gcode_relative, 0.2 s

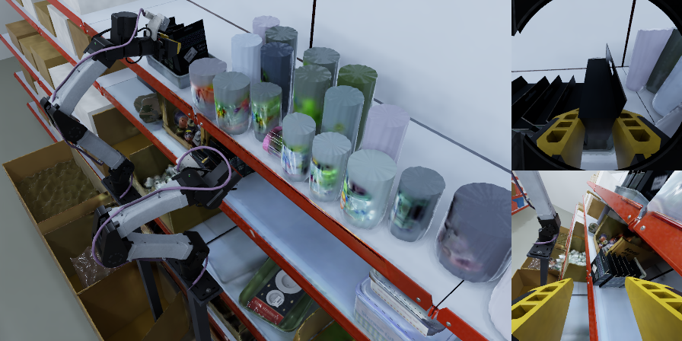R 132 -90 244, 30 92 -27, 86 -13 50, 67. L 295 239 482, 97 1 -22, 1 -100 -2, 31. Camera -344 -961 1118, 47 58 -67, 77 -63 0

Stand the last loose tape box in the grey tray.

T1 G91 G1 X0.0 Y0.0 Z0.0 A0.0 B0.0 C0.0 S67.8
T2 G91 G1 X-2.1 Y-0.8 Z-20.8 A0.7 B-1.3 C0.1 S0.0
